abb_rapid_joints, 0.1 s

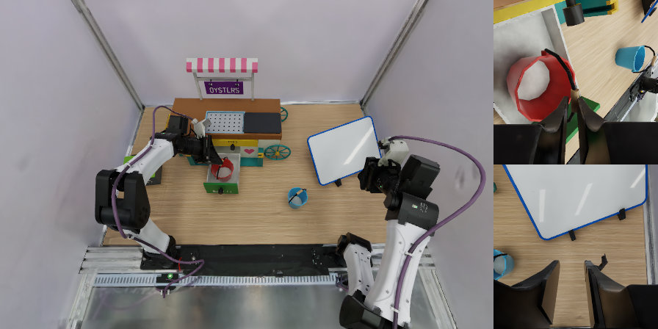R joints -26 40 55 -52 -21 -16, 207 -351 234, 82 -1 -57, -1 -100 1, 31. L joints -8 96 67 -32 45 -10, 333 132 131, 24 -75 -62, -28 -66 70, 9. Camera -116 13 863, 51 2 -86, -1 -100 -2
T_ROB_R: MoveAbsJ [-25.9,40.2,54.6,-52.3,-20.6,-15.6], vmax, fine, tool0;
T_ROB_R: g_MoveTo 30.6;
T_ROB_L: MoveAbsJ [-7.9,96.2,67.5,-32.2,44.6,-10.4], vmax, fine, tool0;
T_ROB_L: g_MoveTo 8.7;

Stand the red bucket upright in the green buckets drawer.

T_ROB_R: g_MoveTo 31.1;
T_ROB_L: MoveAbsJ [-8.0,97.0,67.5,-31.3,44.6,-10.1], vmax, fine, tool0;
T_ROB_L: g_MoveTo 0.0;
